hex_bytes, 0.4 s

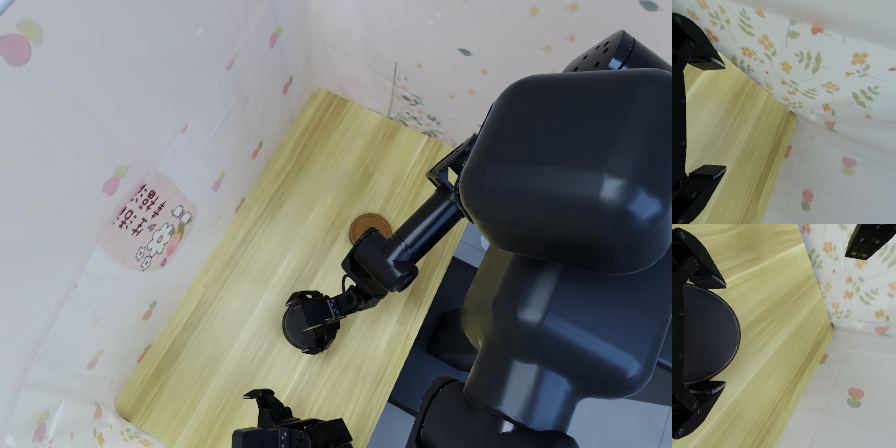R -100 1030 48, -71 64 -28, -36 0 93, 104. L -186 923 -146, -77 64 -1, -1 0 100, 107. Camera 1087, 0 96 28, 100 0 0

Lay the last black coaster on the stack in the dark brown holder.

7B98098087FC7FE7F221B800800800800800800000
